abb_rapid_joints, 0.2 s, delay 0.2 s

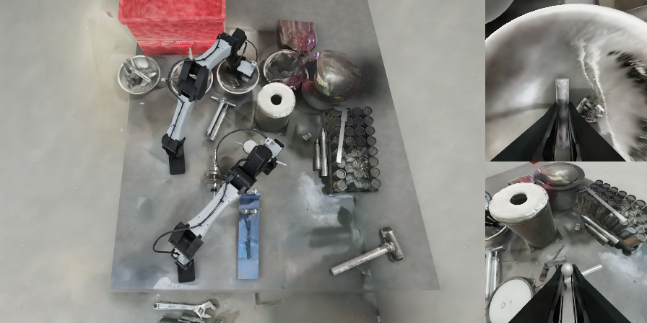R joints 42 110 99 -31 0 0, 403 131 222, 56 49 -67, 66 -75 0, 14. L joints 51 138 116 -65 17 84, 339 567 25, 26 -16 -95, -55 -83 -1, 16. Camera 262 -113 1280, 3 20 -98, 99 -13 0
T_ROB_R: MoveAbsJ [41.9,109.7,98.8,-31.4,0.3,0.4], vmax, fine, tool0;
T_ROB_R: g_MoveTo 13.9;
T_ROB_L: MoveAbsJ [51.2,138.4,115.5,-64.8,17.5,84.3], vmax, fine, tool0;
T_ROB_L: g_MoveTo 16.5;

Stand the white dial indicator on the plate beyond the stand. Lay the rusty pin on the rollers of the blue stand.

T_ROB_R: MoveAbsJ [41.9,110.8,100.8,-32.9,0.2,0.5], vmax, fine, tool0;
T_ROB_R: g_MoveTo 0.0;
T_ROB_L: MoveAbsJ [51.2,138.1,116.7,-66.4,18.0,84.2], vmax, fine, tool0;
T_ROB_L: g_MoveTo 2.5;
